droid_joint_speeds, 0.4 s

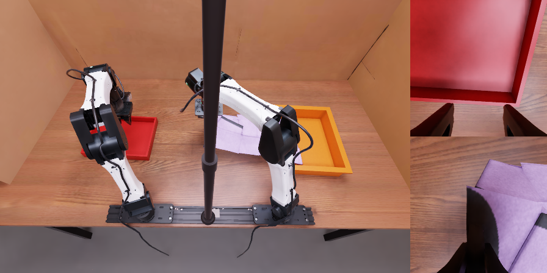R joints 42 115 109 -68 11 39, 353 23 178, 33 3 -94, 3 -100 -2, 11. L joints 19 106 96 -80 0 19, 324 362 162, 0 -1 -100, 0 -100 1, 38. Camera -190 30 845, 55 0 -84, 1 -100 0

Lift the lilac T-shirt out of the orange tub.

[0.16, 0.31, 0.29, 0.03, 0.04, 0.16, 1.00, 0.00, 0.00, 0.00, 0.00, 0.00, 0.00, 0.58]
